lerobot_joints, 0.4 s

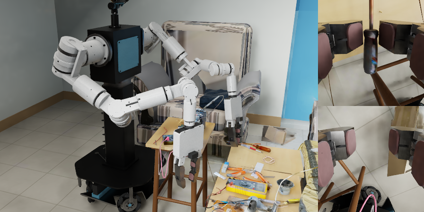R joints 154 -88 45 55 42 -106 -123, 592 -333 72, -1 0 -100, -41 -91 1, 60. L joints -137 -88 143 -66 -36 80 -38, 689 175 57, 21 -19 -96, -19 -97 16, 22. Torso joints 16. Base. Camera 1105 -1627 956, -43 84 -34, 89 45 0
{"right_j1.pos": 153.8, "right_j2.pos": -87.9, "right_j3.pos": 45.5, "right_j4.pos": 55.2, "right_j5.pos": 41.8, "right_j6.pos": -105.5, "right_j7.pos": -122.7, "right_grip.pos": 59, "left_j1.pos": -136.8, "left_j2.pos": -88.4, "left_j3.pos": 142.8, "left_j4.pos": -65.9, "left_j5.pos": -36.1, "left_j6.pos": 79.6, "left_j7.pos": -37.8, "left_grip.pos": 22, "t1.pos": 16.4, "forward.pos": 0.0, "left.pos": 0.0, "turn_left.pos": 0.0}

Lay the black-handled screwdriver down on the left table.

{"right_j1.pos": 153.8, "right_j2.pos": -87.9, "right_j3.pos": 45.5, "right_j4.pos": 55.2, "right_j5.pos": 41.8, "right_j6.pos": -105.5, "right_j7.pos": -122.7, "right_grip.pos": 59, "left_j1.pos": -142.2, "left_j2.pos": -96.4, "left_j3.pos": 144.9, "left_j4.pos": -49.7, "left_j5.pos": -35.9, "left_j6.pos": 79.2, "left_j7.pos": -35.2, "left_grip.pos": 22, "t1.pos": 16.5, "forward.pos": 0.1, "left.pos": 0.0, "turn_left.pos": 0.0}
